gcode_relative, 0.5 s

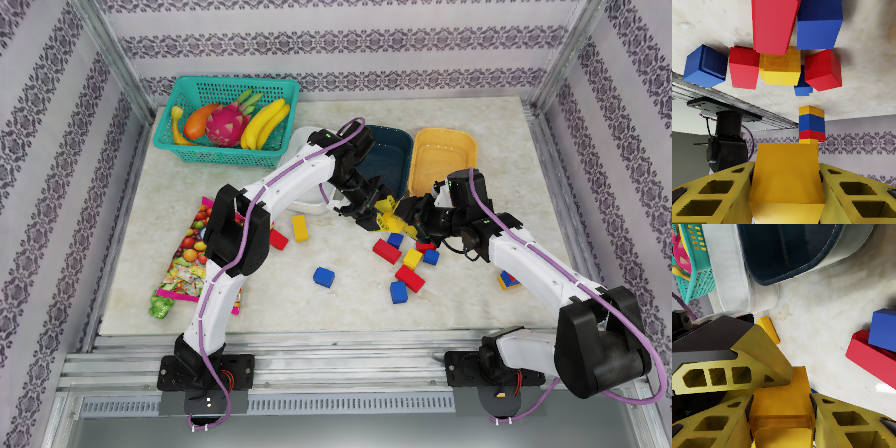R 287 -116 142, 40 70 -59, -28 -52 -81, 31. L 291 -90 131, -37 -65 -66, 87 -49 0, 31. Camera -164 10 939, 49 1 -87, -1 -100 -2

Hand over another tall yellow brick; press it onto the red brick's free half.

T1 G91 G1 X0.1 Y-0.4 Z-0.3 A-0.1 B0.2 C0.0 S0.0
T2 G91 G1 X-0.3 Y-0.3 Z0.3 A-0.1 B0.0 C-0.3 S52.5
